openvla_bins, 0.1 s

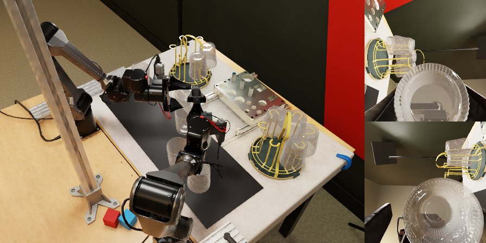R 42 -64 1038, -2 -76 65, 1 65 76, 100. L 16 -86 1074, 100 6 -5, 1 -68 -74, 71. Camera 969, 0 -68 -74

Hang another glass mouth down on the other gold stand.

130 136 124 123 133 123 254 128 116 132 138 124 128 77
